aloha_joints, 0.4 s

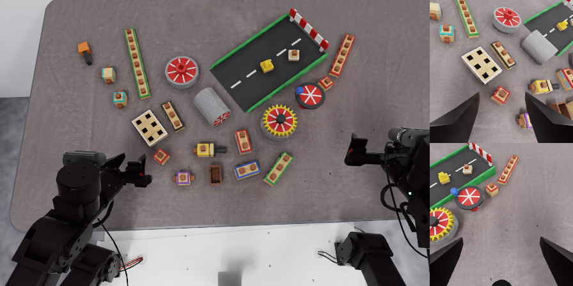R joints -7 41 42 -42 -1 0, 246 -330 189, 74 -8 -66, -11 -99 -1, 92. L joints -20 40 33 -32 2 -18, 238 213 152, 71 -30 -64, -15 -95 28, 54. Camera 76 32 765, 30 -1 -95, -5 -100 0
[-0.346, 0.696, 0.581, -0.564, 0.033, -0.317, 0.59, -0.122, 0.719, 0.737, -0.728, -0.024, -0.007, 1.00]

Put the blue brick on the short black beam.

[-0.612, 1.222, 1.036, -0.894, 0.002, -0.585, 0.58, -0.128, 0.799, 0.823, -0.822, -0.006, 0.001, 1.00]
